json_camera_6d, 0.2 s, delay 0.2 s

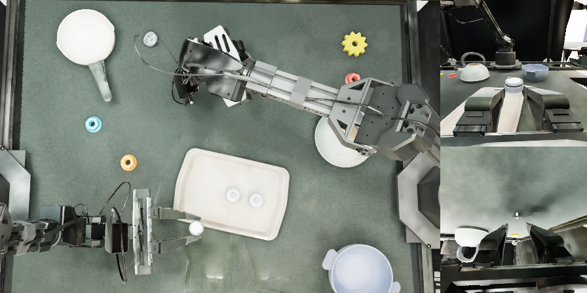R 67 -155 848, 50 -5 87, -31 -94 13, 38. L -46 147 748, 100 -1 -5, 0 99 -11, 24. Camera 856, 3 -11 -99
{"right": {"position": [0.067, -0.155, 0.848], "rotation": [-0.810, 0.335, 0.482, -0.313, -0.941, 0.127], "gripper": 0.038}, "left": {"position": [-0.046, 0.147, 0.748], "rotation": [-0.055, -0.113, -0.992, 0.004, 0.994, -0.114], "gripper": 0.024}}

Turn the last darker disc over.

{"right": {"position": [0.062, -0.154, 0.843], "rotation": [-0.815, 0.331, 0.476, -0.320, -0.941, 0.107], "gripper": 0.039}, "left": {"position": [-0.046, 0.147, 0.748], "rotation": [-0.056, -0.112, -0.992, 0.005, 0.994, -0.113], "gripper": 0.015}}
